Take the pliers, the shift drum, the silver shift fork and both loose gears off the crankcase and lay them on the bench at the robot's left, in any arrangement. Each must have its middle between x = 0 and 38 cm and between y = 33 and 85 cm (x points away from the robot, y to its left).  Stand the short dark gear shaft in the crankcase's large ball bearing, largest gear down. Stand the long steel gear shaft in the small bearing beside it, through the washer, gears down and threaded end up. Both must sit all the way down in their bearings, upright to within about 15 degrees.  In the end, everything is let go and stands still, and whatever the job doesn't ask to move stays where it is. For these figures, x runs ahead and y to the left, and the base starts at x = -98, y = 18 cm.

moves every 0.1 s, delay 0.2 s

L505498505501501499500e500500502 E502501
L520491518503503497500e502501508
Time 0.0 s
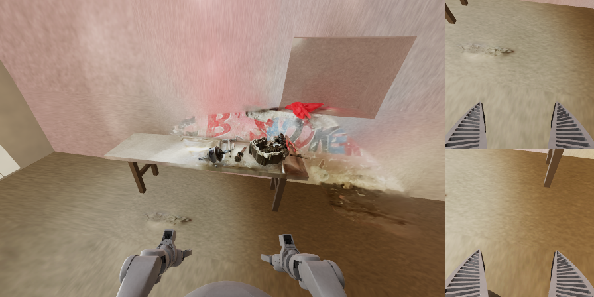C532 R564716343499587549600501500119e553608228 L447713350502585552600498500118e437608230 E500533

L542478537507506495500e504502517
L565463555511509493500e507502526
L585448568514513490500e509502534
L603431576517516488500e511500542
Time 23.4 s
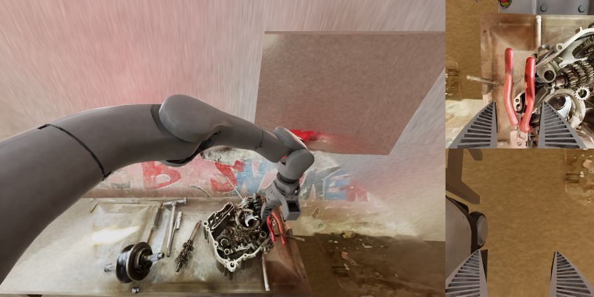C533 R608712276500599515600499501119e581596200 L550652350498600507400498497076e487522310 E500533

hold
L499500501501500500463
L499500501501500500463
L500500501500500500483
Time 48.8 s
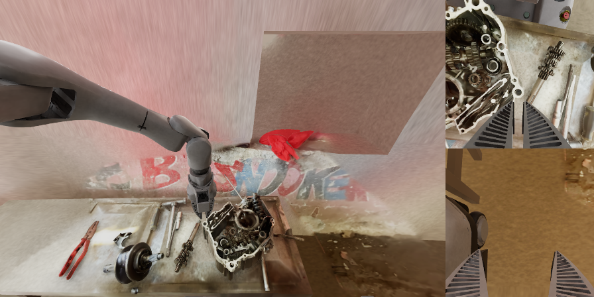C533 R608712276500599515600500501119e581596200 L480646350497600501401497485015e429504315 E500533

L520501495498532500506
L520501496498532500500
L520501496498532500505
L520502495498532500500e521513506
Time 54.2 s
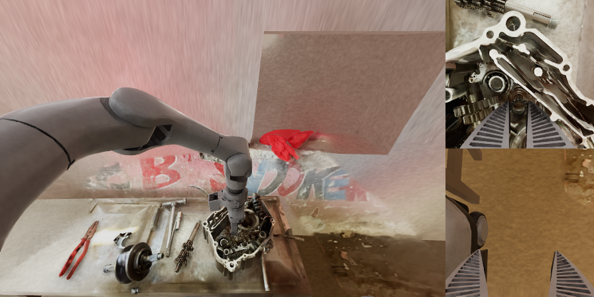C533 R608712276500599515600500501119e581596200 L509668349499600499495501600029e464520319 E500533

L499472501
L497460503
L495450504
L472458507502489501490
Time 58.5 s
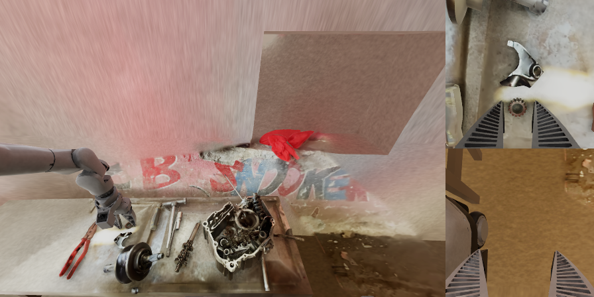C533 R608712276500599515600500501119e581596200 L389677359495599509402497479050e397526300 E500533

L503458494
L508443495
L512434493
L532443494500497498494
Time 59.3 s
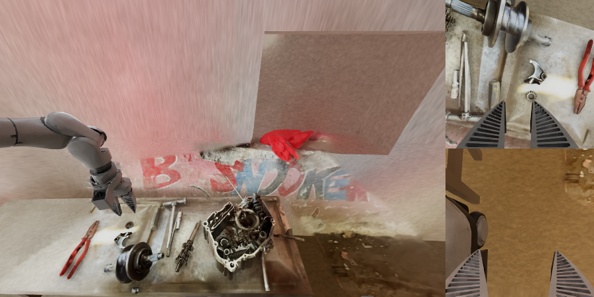C533 R608712276500599515600500501119e581596200 L405645354496600506404498472043e389511287 E500533

L571500494499493500493e514502520
L571504490497493499489
L571503491497493499493
L571502493498493500490
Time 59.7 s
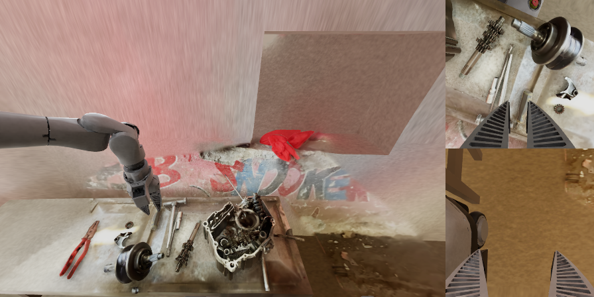C533 R608712276500599515600500501119e581596200 L433642353497600504408499461028e393510293 E500533

L571502492498493500493
L571502491498493500490
L571503491498494500494
L571505491498494500490
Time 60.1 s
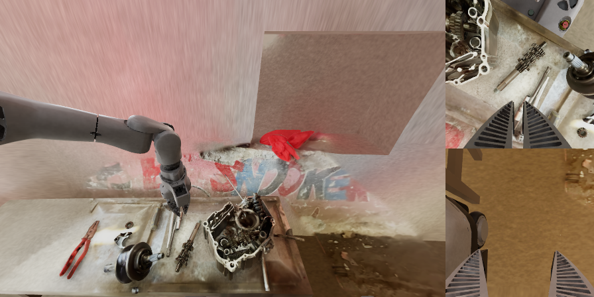C533 R608712276500599515600500501119e581596200 L462642350497600501414498450013e407509305 E500533

L570507491498493500493e556503525
L560511492499496500500e552504520
L552512496
L535511496
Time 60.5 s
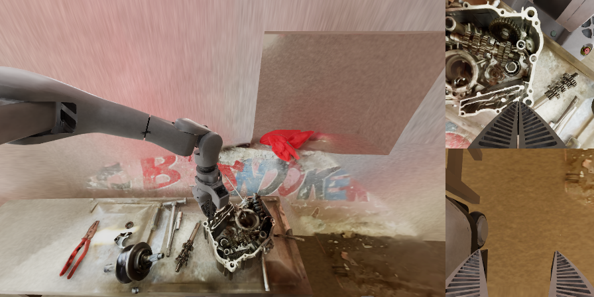C533 R608712276500599515600500501119e581596200 L489644347498600498419497441000e425511316 E500533

L523509496
L511505499
L505502499e507496500
L502500500e504495500
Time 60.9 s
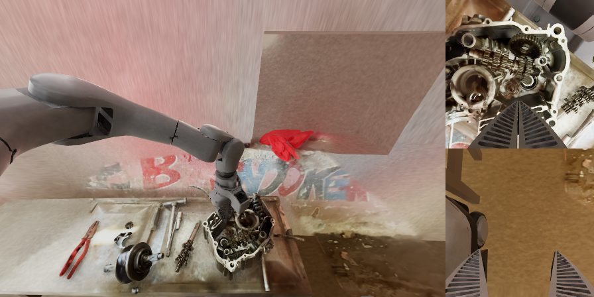C533 R608712276500599515600500501119e581596200 L502648346497600498419497441000e437514319 E500533

L502498502
L503499501
L503499501
hold
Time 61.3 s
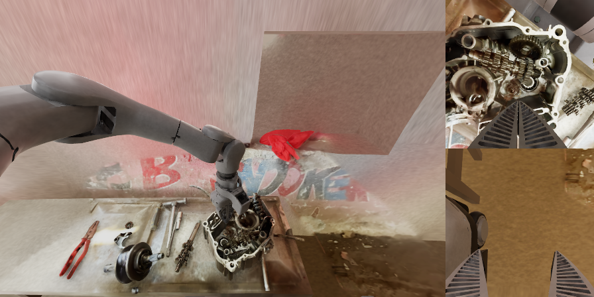C533 R608712276500599515600500501119e581596200 L502648346497600498419497441000e438513320 E500533

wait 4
L501506500499497499500
L502512500499494499500
L501524499499494499500
L501532499500495500500
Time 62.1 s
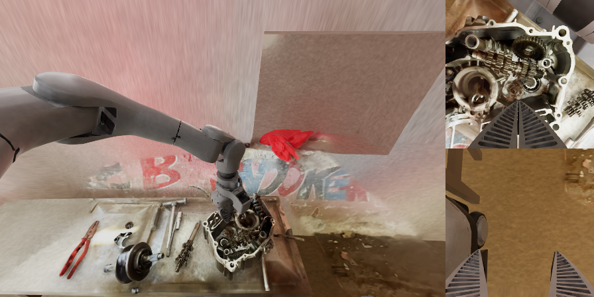C533 R608712276500599515600500501119e581596200 L503649347499600498420498439000e439514320 E500533

L499535498499497500500
L499533499
L498524498
L499515497
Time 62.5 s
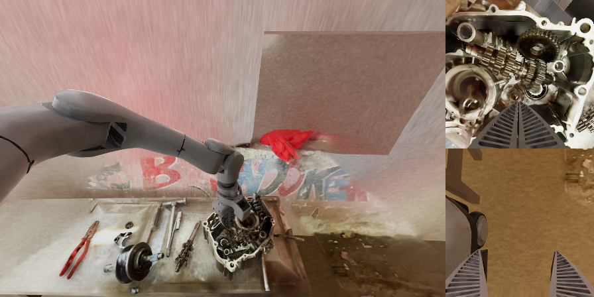C533 R608712276500599515600500501119e581596200 L504661347500600497424498435000e441521321 E500533

L499510499
L499509499
L499508499
L499507499
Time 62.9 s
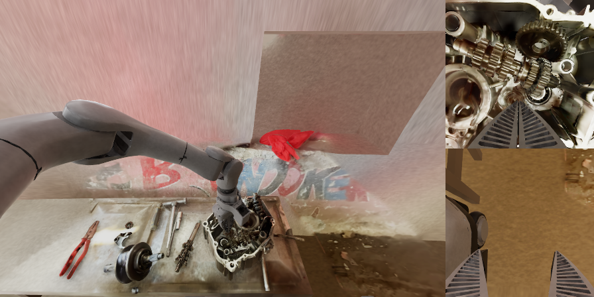C533 R608712276500599515600500501119e581596200 L504666347500600497424498435000e442526321 E500533

L498504499
L498502499
L499502499
L499502499
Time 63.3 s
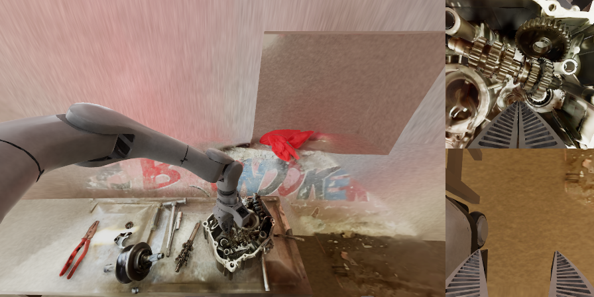C533 R608712276500599515600500501119e581596200 L504668346500600497424498435000e443527321 E500533

L498502499
L499501500
hold
hold
L500501500
L500502500
L500502500
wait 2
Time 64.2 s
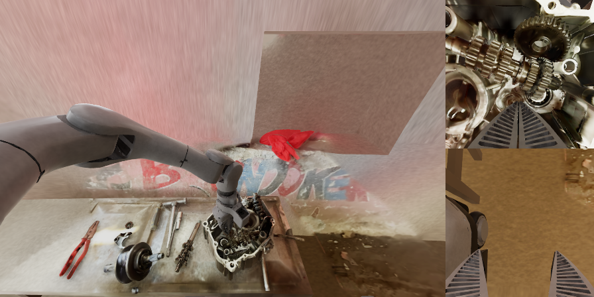C533 R608712276500599515600500501119e581596200 L504669346500600497424498435000e443527321 E500533

hold
L500502500
L500503500
L500503500
L499502500
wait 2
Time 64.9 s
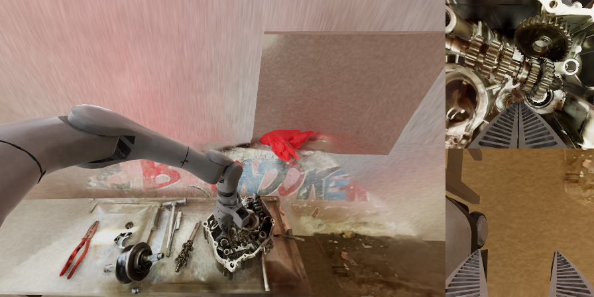C533 R608712276500599515600500501119e581596200 L504669347500600497424498435000e443528321 E500533

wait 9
L502502500
L504503501
L506502501
L507502501
L508502502
L509502501
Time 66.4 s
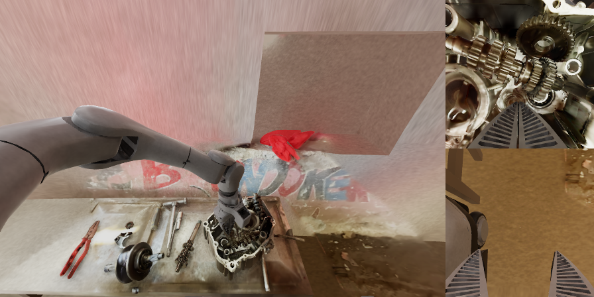C533 R608712277500599515600500501119e581596200 L505669347499600497424497435000e445528321 E500533

L507502500
L505502500
L504502499
L503502498
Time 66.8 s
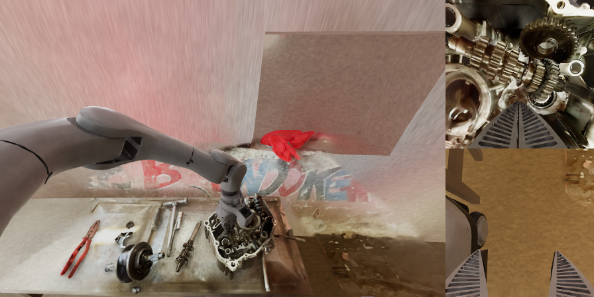C533 R608712277500599515600500501119e581596200 L506669348499600497424498435000e446529322 E500533

L503502498
L503502498
L503502498
L503502498
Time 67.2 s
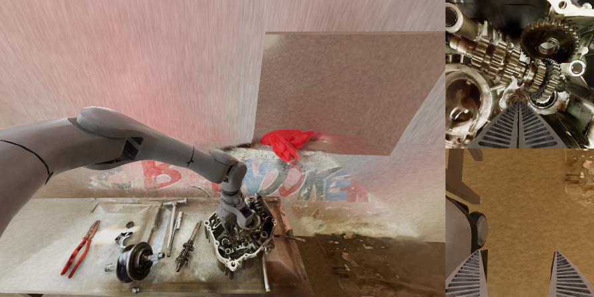C533 R608712277500599515600500501119e581596200 L507669348499600497424498435000e446529322 E500533

L503502498
L503502498
L503502498
L503502498
L503502497
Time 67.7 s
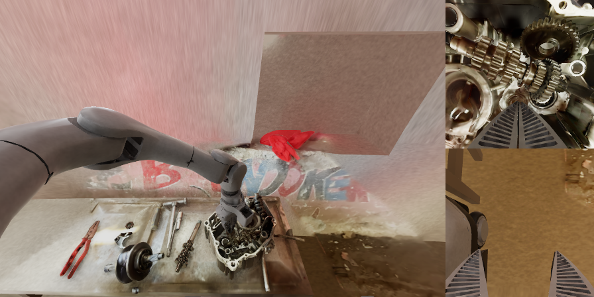C533 R609712277500599515600500501119e581596200 L507669348499600497424498435000e446529322 E500533

L503502498
L503502498
L503502497
L502502497
